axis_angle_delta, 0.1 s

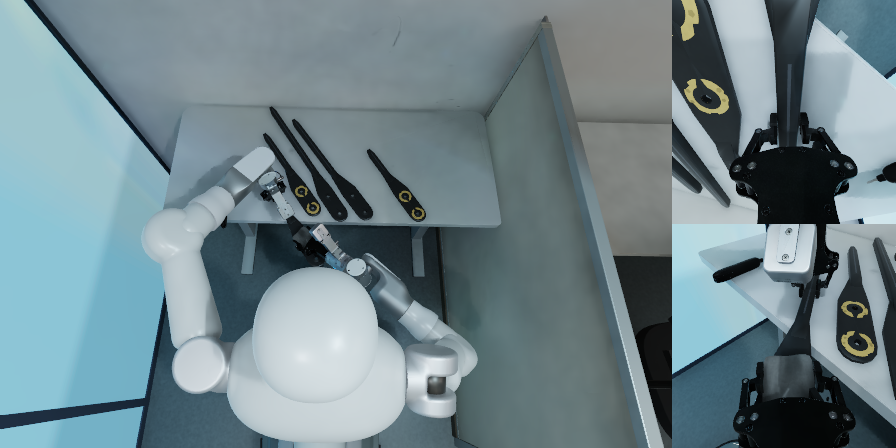R 424 87 23, 57 72 -40, 78 -62 0, 58. L 573 198 17, 13 -4 -99, -57 81 -11, 24. Camera -4 -19 1202, 38 0 -93, 5 -100 2

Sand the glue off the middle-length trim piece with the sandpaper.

right position: -1.2 -0.5 -0.2; rotation: -0.59 0.59 -0.55 0.4; gripper: 4.0
left position: 0.0 0.0 0.0; rotation: 0.48 -0.63 0.61 0.1; gripper: 1.1
